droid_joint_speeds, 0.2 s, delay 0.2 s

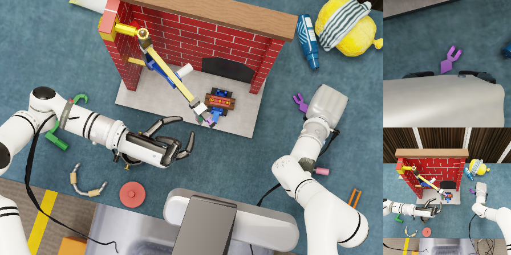R joints 75 -93 -3 -61 18 49 -34, 548 -261 42, 7 26 -96, 96 -29 -1, 40, tips -13 70 130, -12 131 136, -17 90 80, -35 89 75, -54 94 72. L joints -57 -81 -13 -52 -33 -92 -123, 381 34 297, 75 -60 -26, -63 -78 0, 30, tips 20 69 130, 23 122 135, 24 86 78, 40 87 71, 58 93 65. Camera 195 -17 1360, 17 4 -98, 21 -98 0

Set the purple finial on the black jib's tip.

[-0.03, -0.23, -0.01, 0.33, 0.00, -0.10, -0.01, 0.54, 0.000, 0.000, 0.000, 0.000, 0.000, 0.000, 0.000, 0.000, 0.000, 0.000, 0.000, 0.000, 0.000, 0.000, 0.000, 0.00, 0.00, 0.00, 0.00, 0.00, 0.00, 0.00, 0.65, 0.000, 0.000, 0.000, 0.000, 0.000, 0.000, 0.000, 0.000, 0.000, 0.000, 0.000, 0.000, 0.000, 0.000, 0.000]
